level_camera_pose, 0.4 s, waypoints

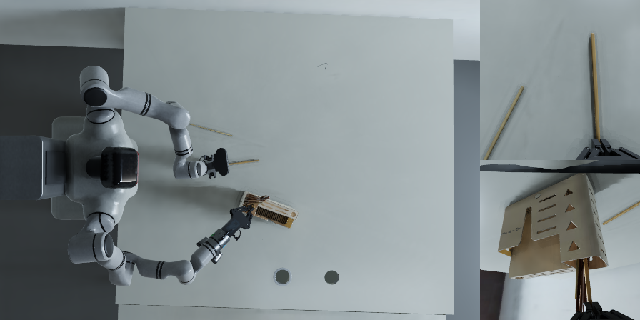R 104 1768 -148, 68 40 61, -67 0 74, 5. L -25 1988 3, 26 97 4, 14 0 -99, 4. Camera 1999, 4 100 1, 100 -4 0
R526942213568540561433500574005 L494997251526597504514500401004

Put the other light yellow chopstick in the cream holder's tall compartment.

R528948215566545560433499574018 L493992251526597504514500401000
